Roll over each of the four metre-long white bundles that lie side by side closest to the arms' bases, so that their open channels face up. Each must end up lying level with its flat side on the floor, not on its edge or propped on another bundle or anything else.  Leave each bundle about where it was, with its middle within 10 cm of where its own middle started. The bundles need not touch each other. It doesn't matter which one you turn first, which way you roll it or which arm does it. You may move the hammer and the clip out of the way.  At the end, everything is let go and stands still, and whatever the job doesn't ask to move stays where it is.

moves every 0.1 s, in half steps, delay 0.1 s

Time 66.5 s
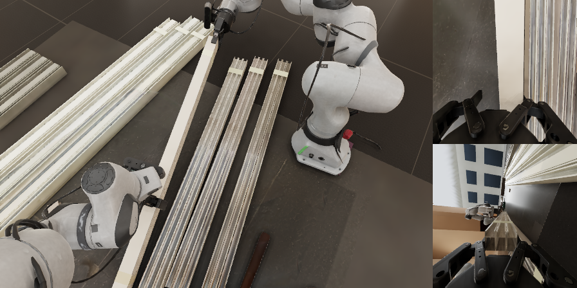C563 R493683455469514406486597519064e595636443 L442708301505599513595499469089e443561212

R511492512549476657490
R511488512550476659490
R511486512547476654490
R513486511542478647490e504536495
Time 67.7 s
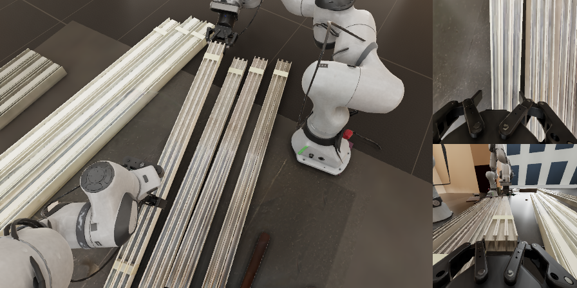C563 R497695463471535411405502532064e595637443 L442707302505599513595499470089e443561212

R514528557534498493490 L503502498
R513528552533498494490 L503502498
R510526547528498495490e486460501 L503502498
R509520543525498497490e487460499 L503502498
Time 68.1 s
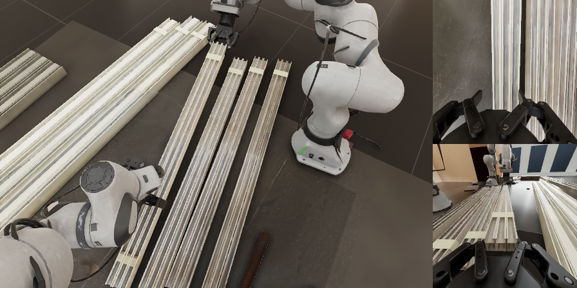C563 R499700468473547416405502532064e594632443 L442707302505599513595500469089e443561212

R508514541523498498490 L503502498
R505506538520498498490 L503502498
R506502535520498498490 L503502498
R506502535520498498490 L503502498
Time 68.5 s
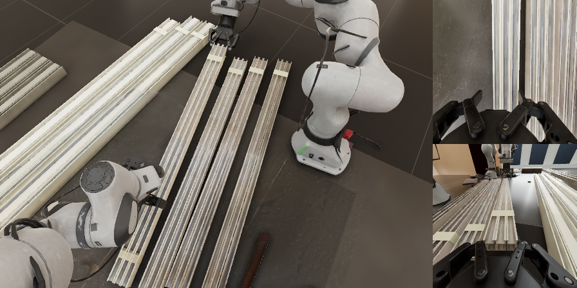C563 R500705470474554420405502532064e593629443 L442707302505599513595500469089e443561212

R507504537520498498490
R506502535519498499490
R505498531514498499490
R504496529513498501490
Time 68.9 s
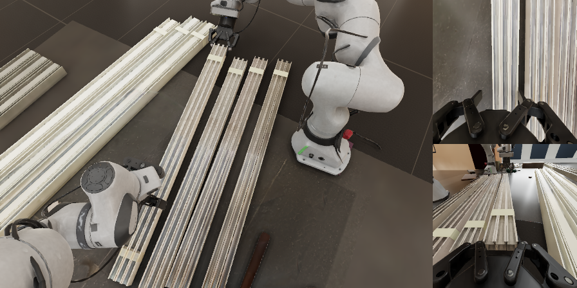C563 R500706472476558422405502531064e594628443 L442708302505599512595499469089e443561212

R504494526511498502490
R503492525511498502490
R503492525511498502490
R503490525511498502490
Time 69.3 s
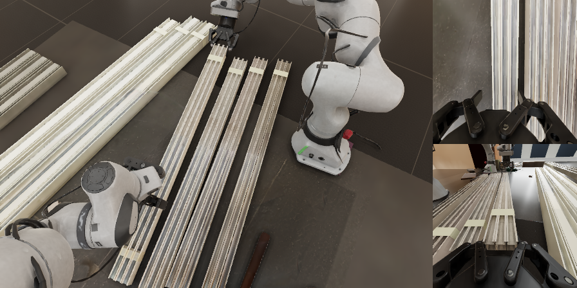C563 R501707472476559423405502532064e594627443 L442708302505599512595499469089e443561212

R502490523508498501490
R500492517507498503490
R500496510
R499500506
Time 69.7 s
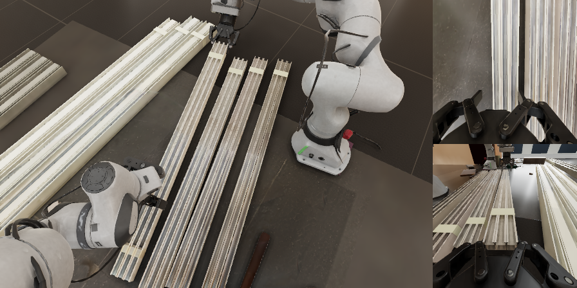C563 R501705475476562425405501531064e594626443 L442708302505599512595499469089e443561212

hold
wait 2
R498514497
R498524497
R498536497
